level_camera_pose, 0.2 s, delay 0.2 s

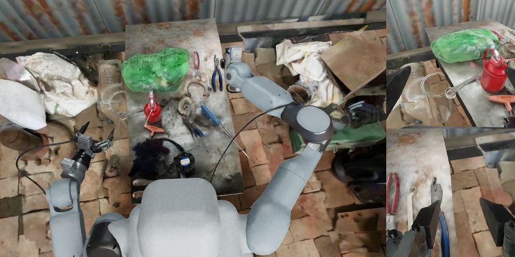R 174 1147 763, 1 72 69, 100 0 0, 47. L -353 1047 398, 25 27 93, 96 2 -27, 101. Camera 1276, 0 94 34, 100 0 0
R543787441501572569600500500047 L412762349525527593596502473101

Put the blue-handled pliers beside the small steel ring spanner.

done
